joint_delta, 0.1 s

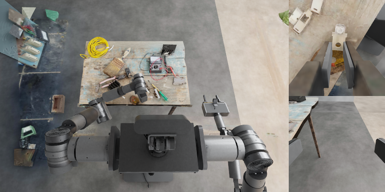R joints 61 -72 -77 -118 28 24 -7, 372 -427 84, 93 -1 -37, 0 -100 3, 80. L joints -121 -100 158 -97 -28 115 -13, 384 71 59, -1 -2 -100, -91 -41 1, 11. Camera -43 55 1203, 35 -1 -94, 0 -100 1

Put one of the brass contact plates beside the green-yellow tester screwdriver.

L503452537550512479632498
